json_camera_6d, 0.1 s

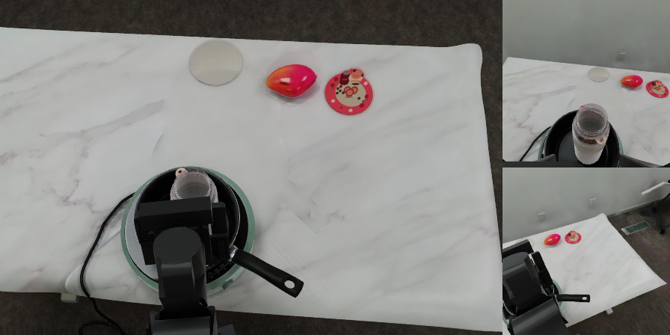R -99 90 962, -10 -63 77, 99 -10 4, 74. Camera 1257, 0 -40 -92
{"arm": {"position": [-0.099, 0.090, 0.962], "rotation": [-0.050, -0.774, -0.632, 0.994, -0.099, 0.043], "gripper": 0.074}}

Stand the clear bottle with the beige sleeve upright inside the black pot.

{"done": true}
